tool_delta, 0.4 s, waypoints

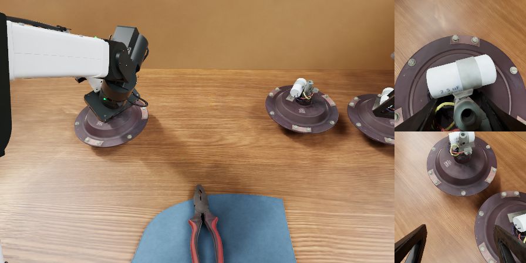R 374 361 399, -42 79 44, 73 0 68, 72. L -220 444 479, -42 80 44, 69 -4 72, 39. Camera 531, -1 74 67, 100 1 0

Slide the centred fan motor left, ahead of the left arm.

R545501551501500500501 L586454499500514497461
